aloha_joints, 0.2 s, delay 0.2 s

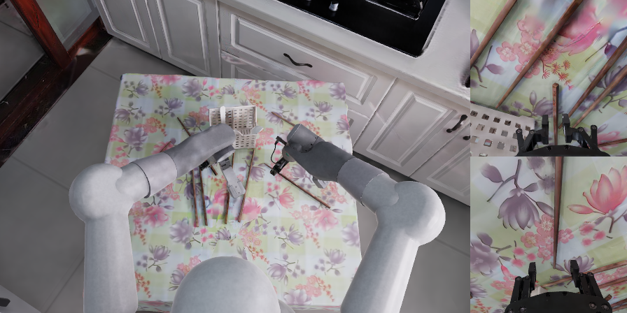R joints 98 25 -126 -69 -97 -47 -25, 527 -134 52, 12 16 -98, -84 55 -1, 47. L joints -96 8 124 -64 -9 -1 -62, 528 81 56, 18 10 -98, -57 82 -2, 19. Camera 39 1 1243, 40 0 -92, 2 -100 1
[-1.680, 0.132, 2.158, -1.122, -0.149, -0.017, -1.077, 0.27, 1.710, 0.437, -2.207, -1.208, -1.700, -0.815, -0.439, 0.67]

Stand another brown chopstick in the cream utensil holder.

[-1.671, 0.112, 2.166, -1.098, -0.145, -0.031, -1.090, 0.27, 1.691, 0.301, -2.235, -1.064, -1.693, -0.925, -0.513, 0.68]
